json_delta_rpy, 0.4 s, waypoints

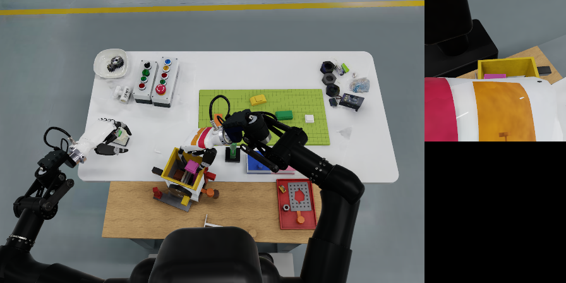R 359 52 267, -69 33 -65, 43 90 0, 30, tips -71 110 181, -80 169 200, -69 120 145, -87 120 134, -108 124 127. L 453 263 227, -6 -83 -56, 99 -12 6, 47, tips -1 134 173, 3 203 183, 17 144 132, 32 153 122, 53 161 116. Camera 19 -29 1207, 41 2 -91, 2 -100 -2

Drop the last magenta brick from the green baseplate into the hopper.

{"right": {"position": {"x": -3.8, "y": 3.2, "z": -7.1}, "rotation": {"roll": 0.0, "pitch": -0.5, "yaw": 1.1}, "grip": 0.17, "thumb": {"thumb_x": 0.0, "thumb_y": -0.1, "thumb_z": 0.0}}, "left": {"position": {"x": -0.1, "y": -0.2, "z": 0.0}, "rotation": {"roll": -0.1, "pitch": 0.0, "yaw": 0.0}, "grip": 0.53, "thumb": {"thumb_x": 0.0, "thumb_y": 0.2, "thumb_z": 0.0}, "index": {"index_x": 0.2, "index_y": -0.8, "index_z": 0.1}, "ring": {"ring_x": -0.1, "ring_y": 0.0, "ring_z": -0.2}}}
